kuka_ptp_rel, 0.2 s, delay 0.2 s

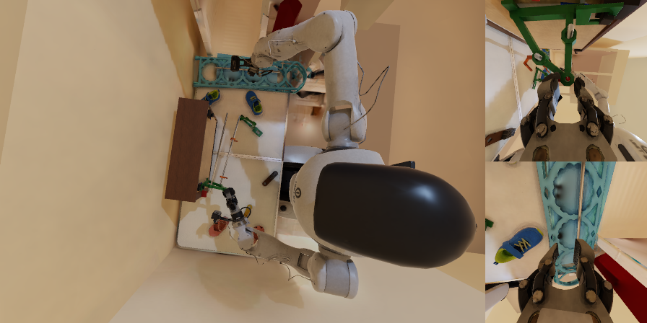R joints 58 -30 -108 -87 22 -3 19, 351 -607 155, 28 -16 -95, 4 -98 18, 29. L joints 92 -72 -79 -99 -18 -2 -49, 386 59 243, 49 -87 -3, 8 1 100, 25. Camera 323 -55 1189, 1 -4 -100, -99 -12 0

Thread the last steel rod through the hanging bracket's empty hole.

R: PTP_REL {A1 -2.39, A2 1.30, A3 0.99, A4 1.69, A5 -1.57, A6 -0.54, A7 -2.50}
R: GRIP(29.9)
L: GRIP(11.8)
